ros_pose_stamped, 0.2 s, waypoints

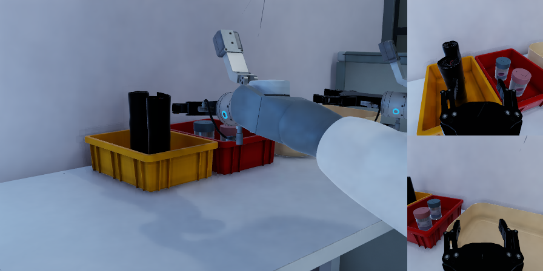R 555 -171 145, 95 31 3, 31 -95 6, 72. L 586 200 146, 96 -24 -15, -25 -96 -9, 72. Camera -151 797 290, 75 -63 -20, -64 -77 0
right_pose: {position: {x: 0.5553, y: -0.1714, z: 0.1445}, orientation: {x: -0.683, y: -0.132, z: -0.712, w: 0.093}}
right_gripper: {position: 0.0724}
left_pose: {position: {x: 0.5857, y: 0.1996, z: 0.1460}, orientation: {x: 0.746, y: -0.125, z: 0.652, w: 0.049}}
left_gripper: {position: 0.0724}

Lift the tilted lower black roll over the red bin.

left_pose: {position: {x: 0.5851, y: 0.2157, z: 0.1500}, orientation: {x: 0.756, y: -0.104, z: 0.644, w: 0.045}}
